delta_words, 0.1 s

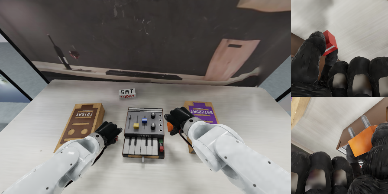R 115 483 261, -28 96 1, 3 3 -100, 40, tips -12 -115 186, -13 -170 185, -4 -125 121, 9 -128 111, 20 -126 100. L -151 571 249, 34 94 -2, 4 0 100, 15, tips 6 127 183, 0 161 181, 1 124 124, 13 124 111, 23 124 101. Camera 613, -1 74 67, 100 1 0

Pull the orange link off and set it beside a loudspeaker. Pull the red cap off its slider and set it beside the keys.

R right 13 up 3 near 27 tipaway 1 ccw 2 tipright 12 close 40t500500500i500499500 L left 1 down 30 near 6 tipaway 0 close 15t500500500
